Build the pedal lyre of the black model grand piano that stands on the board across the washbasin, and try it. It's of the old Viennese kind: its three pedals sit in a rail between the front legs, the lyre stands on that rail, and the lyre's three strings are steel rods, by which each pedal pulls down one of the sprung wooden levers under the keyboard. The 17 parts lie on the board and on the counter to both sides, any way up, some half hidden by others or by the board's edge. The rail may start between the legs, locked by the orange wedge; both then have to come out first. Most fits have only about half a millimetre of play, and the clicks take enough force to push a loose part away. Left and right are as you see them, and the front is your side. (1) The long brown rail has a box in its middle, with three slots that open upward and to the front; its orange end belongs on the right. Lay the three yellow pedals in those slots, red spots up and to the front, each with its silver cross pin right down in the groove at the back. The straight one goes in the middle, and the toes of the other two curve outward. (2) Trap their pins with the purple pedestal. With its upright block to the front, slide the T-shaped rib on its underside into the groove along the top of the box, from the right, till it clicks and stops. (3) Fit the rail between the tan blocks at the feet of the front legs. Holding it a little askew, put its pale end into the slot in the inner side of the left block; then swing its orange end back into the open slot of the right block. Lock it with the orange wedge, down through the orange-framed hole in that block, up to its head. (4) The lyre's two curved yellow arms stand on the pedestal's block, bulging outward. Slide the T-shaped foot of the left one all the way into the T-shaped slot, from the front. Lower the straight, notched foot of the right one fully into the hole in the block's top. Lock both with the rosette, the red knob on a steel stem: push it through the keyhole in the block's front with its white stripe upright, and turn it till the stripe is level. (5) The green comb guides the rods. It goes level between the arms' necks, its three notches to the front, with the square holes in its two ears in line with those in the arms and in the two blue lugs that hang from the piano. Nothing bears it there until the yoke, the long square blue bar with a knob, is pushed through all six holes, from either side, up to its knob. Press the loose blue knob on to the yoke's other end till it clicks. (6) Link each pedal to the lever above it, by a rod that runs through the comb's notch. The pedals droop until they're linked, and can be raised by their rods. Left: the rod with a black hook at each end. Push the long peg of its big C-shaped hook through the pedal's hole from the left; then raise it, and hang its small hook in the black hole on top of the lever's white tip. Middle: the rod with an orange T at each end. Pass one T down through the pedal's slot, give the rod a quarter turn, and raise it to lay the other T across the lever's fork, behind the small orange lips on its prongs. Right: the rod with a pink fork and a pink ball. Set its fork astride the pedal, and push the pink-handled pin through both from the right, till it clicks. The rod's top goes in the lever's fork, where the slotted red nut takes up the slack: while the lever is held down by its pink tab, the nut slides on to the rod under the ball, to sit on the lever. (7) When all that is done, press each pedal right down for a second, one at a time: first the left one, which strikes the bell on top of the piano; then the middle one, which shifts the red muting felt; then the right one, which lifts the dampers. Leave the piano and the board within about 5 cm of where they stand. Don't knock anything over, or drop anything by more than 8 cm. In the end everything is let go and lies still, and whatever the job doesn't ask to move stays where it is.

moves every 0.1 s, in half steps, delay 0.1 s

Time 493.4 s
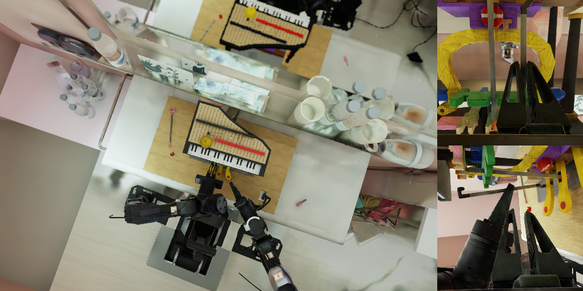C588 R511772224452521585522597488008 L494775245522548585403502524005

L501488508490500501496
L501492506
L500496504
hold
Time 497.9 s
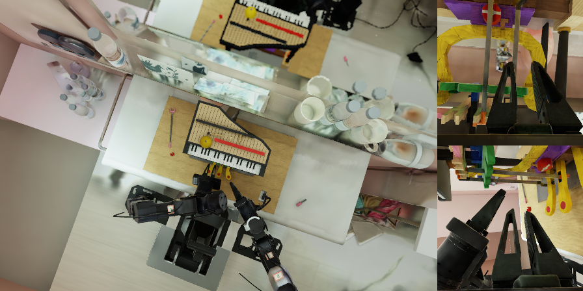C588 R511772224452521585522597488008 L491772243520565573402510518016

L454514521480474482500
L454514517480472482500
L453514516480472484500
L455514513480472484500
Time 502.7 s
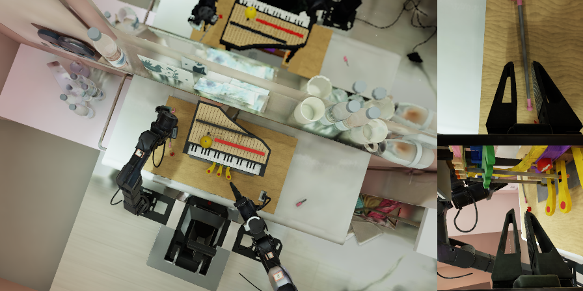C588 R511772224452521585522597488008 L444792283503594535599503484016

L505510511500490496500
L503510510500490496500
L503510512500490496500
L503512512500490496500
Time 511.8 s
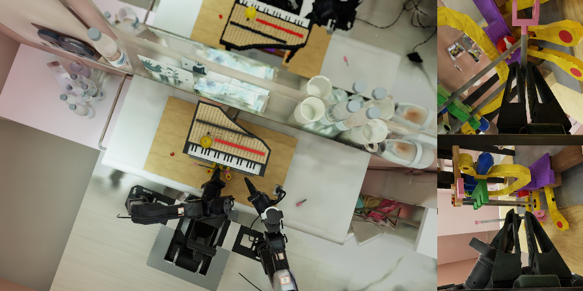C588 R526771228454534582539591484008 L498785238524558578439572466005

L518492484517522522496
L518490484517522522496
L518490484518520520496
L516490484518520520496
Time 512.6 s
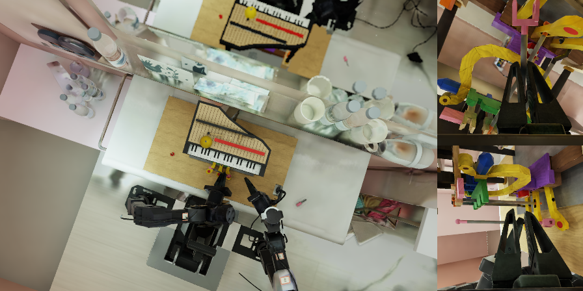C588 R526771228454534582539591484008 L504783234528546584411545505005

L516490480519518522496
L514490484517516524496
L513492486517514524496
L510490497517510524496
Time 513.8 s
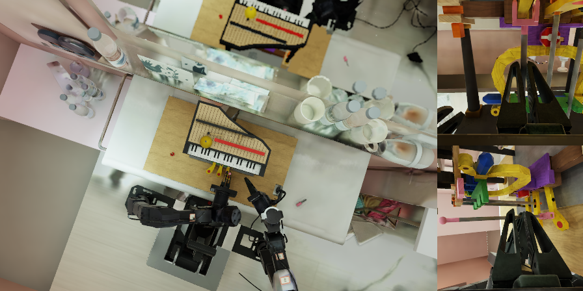C588 R526771228454534582539591484008 L509782236525535590403501526005

L503496508
L500496502
L500494498
L500494498
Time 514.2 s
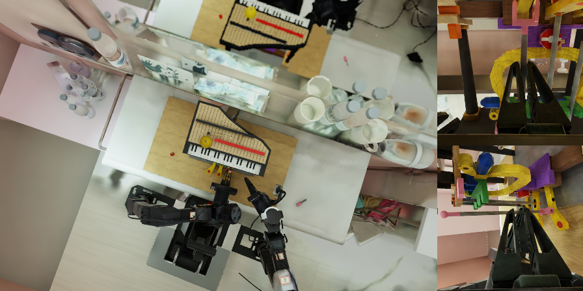C588 R526771228454534582539591484008 L509782237524535590403501526005

L502492498
L502492498
L500494498
L500494498
L502492498
L500488500
L500488502
L501486508
L501484512
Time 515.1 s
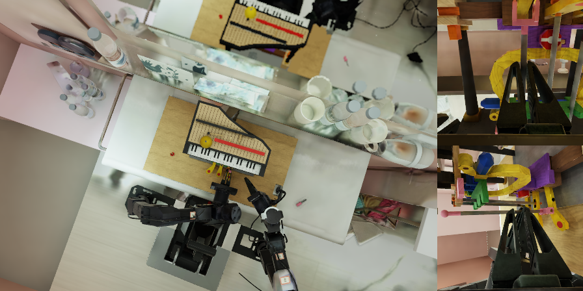C588 R526771228454534582539591484008 L509782238524535590403500526005

L504486514
L505490511
L505492505
L503492508
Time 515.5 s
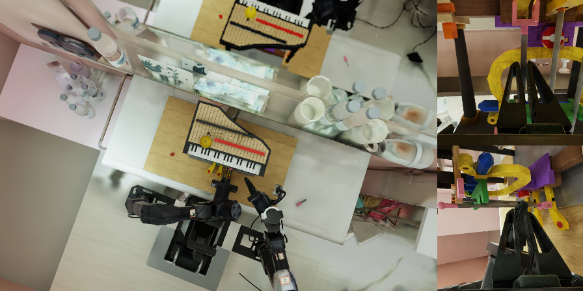C588 R526771228454534582539591484008 L510781240524535590403500526005

L505492511
L503492508
L503492508
L505492507
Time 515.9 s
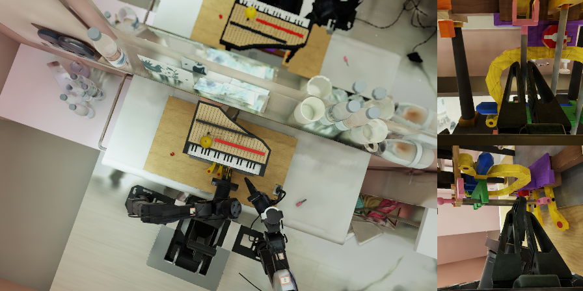C588 R526771228454534582539591484008 L510781242524535590403500526005

L505490505
L504492500
L502492498
L502492498
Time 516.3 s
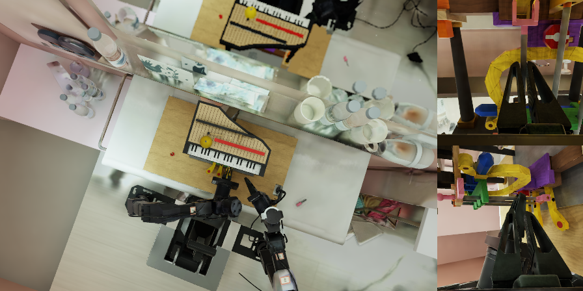C588 R526771228454534582539591484008 L510781243524535590403501526005

L502492498
L502492498
L502492498
L502494498
L502496498
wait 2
L502500498
L502504498
L500508498
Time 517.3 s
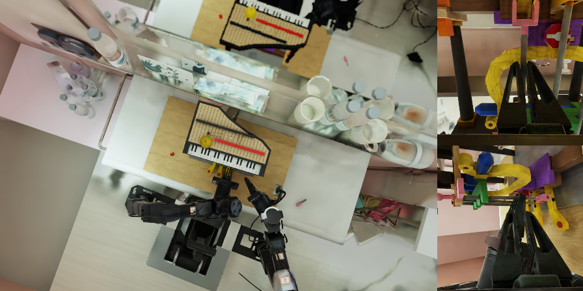C588 R526771228454534582539591484008 L511781243524535590403502525005

L500508498
L498512498
L500512498
L500514498
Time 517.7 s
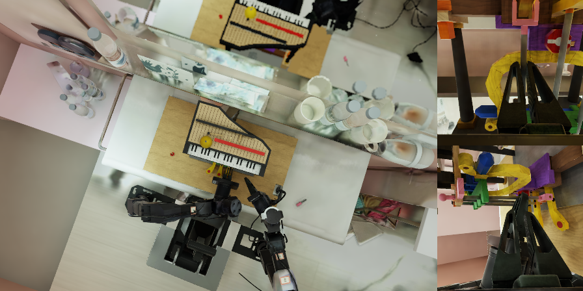C588 R526771228454534582539591484008 L511782243525534591403503525005

L498516498
L500500500500500500496
hold
hold
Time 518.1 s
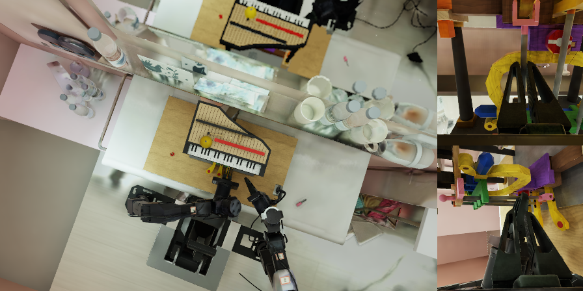C588 R526771228454534582539591484008 L511782243525534591403503526005

hold
hold
L498502500
L496502500
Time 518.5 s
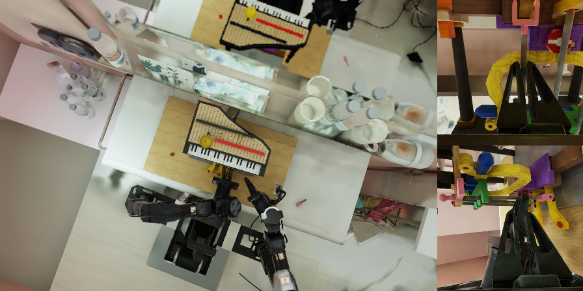C588 R526771228454534582539591484008 L511782243525534591403503526005

L494502501
L494502499
L496506498
L500500500
hold
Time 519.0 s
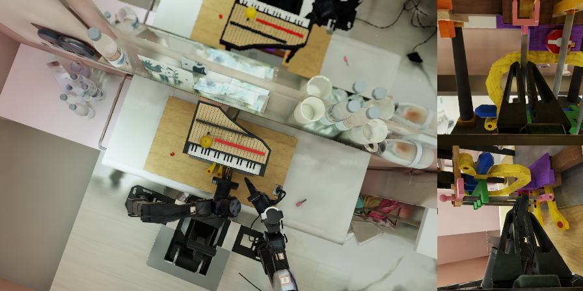C588 R526771228454534582539591484008 L511782243525534591403503526005

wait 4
L498498500
L498498500
L498498500502500502496
hold
hold
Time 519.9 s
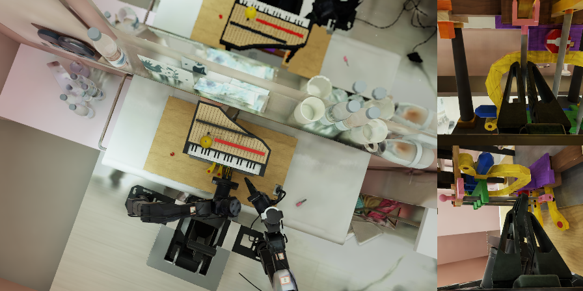C588 R526771228454534582539591484008 L511782243525534591403502526005

hold
hold
L498500500
hold
L498502500500500502496
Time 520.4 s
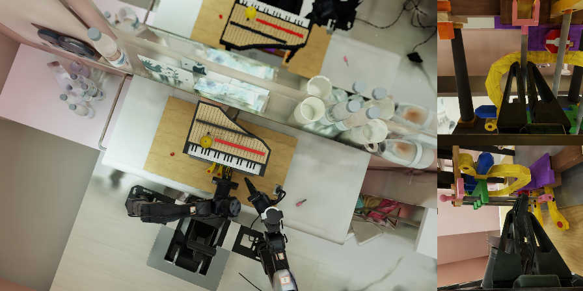C588 R526771228454534582539591484008 L511782243525534591403502526005

L498502500
L498506498
L498508498
L498508500
L498510500
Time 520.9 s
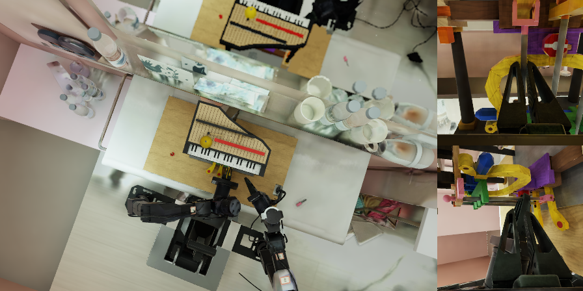C588 R526771228454534582539591484008 L510783243525534591403501526005

L500512500
L500512500
L500508500
L498504500
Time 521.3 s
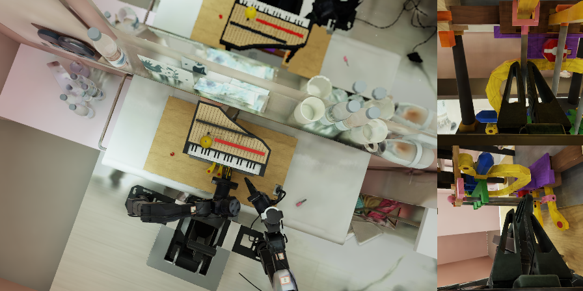C588 R526771228454534582539591484008 L510785243525534591404501526005

hold
hold
R514510500497504494522 L500500500
R526520501497510490522 L500500500500500498496
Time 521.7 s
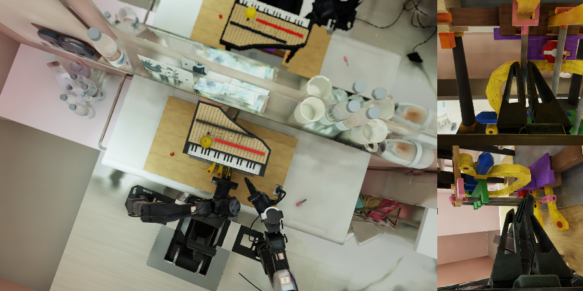C588 R526771228454535582539590484013 L510785243525534591404501526005

R546532501494518485512
R558542497494520481500 L500500500498500498496
R548536494492516485500
R549536492492518485500 L500502502498500500514
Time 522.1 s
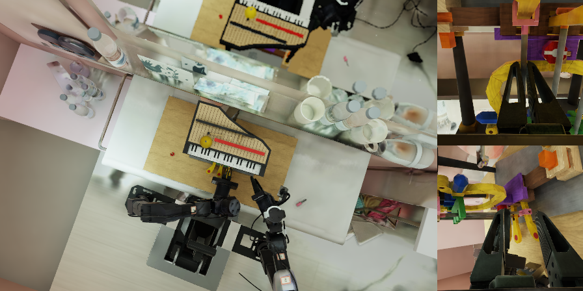C588 R536778228468543585547585475029 L510785243525534591404501526005

R557536489492520481500 L500502502498500500512
R549534488492516485500 L500500502498500500508
R549534486492516485500
R558538483490518481500
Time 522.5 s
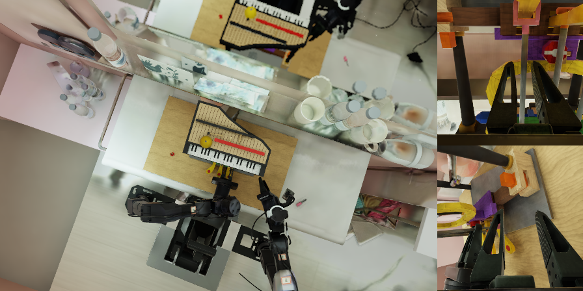C588 R544783227482549586553578467029 L510785243525534590404502526015

R547532484490514485500
R548532480488516483500 L498500500
R554540476486518480500 L498498496
R544534479488514485500 L500500496
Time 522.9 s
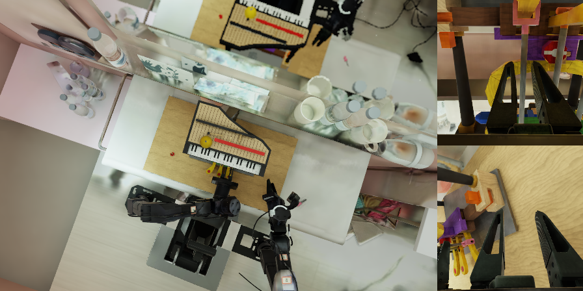C588 R555790224499556583558568455029 L510785243525535590403502526015

R541534475486512486500 L499496488
R551540470482516482500 L496490480
R541536473484514486500 L498490480
R539534471484512486500 L493486475500500496517
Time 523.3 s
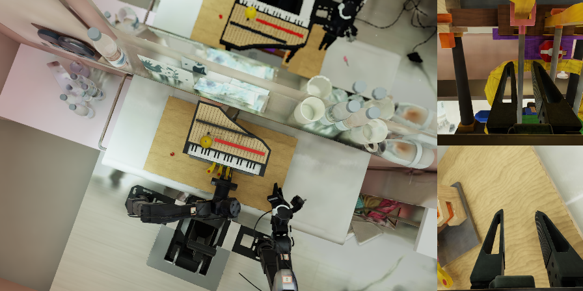C588 R564798218515564575560555442029 L510784241525535590403501526015

R546540464480512480500 L488484469499498494517
R536534468482512486500 L491486471500500498509
R536532466480512486500 L488492483495496491500
R543536459478512482500 L481498494492490481500
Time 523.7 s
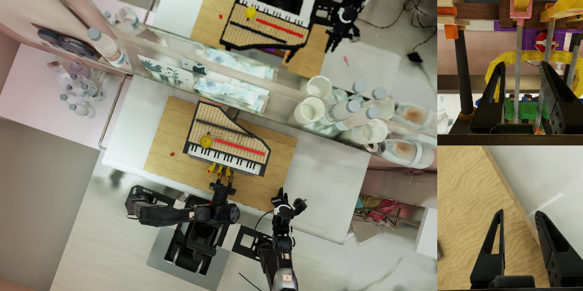C588 R572803212528570566561540431029 L507783237523536590403507522032

R534530466482510486500 L484498498494492487500
R534528460480510486500 L482500502494490485500
R541530451476512483500 L477506507491484477500
R532526460480510488500 L481504506494490485500
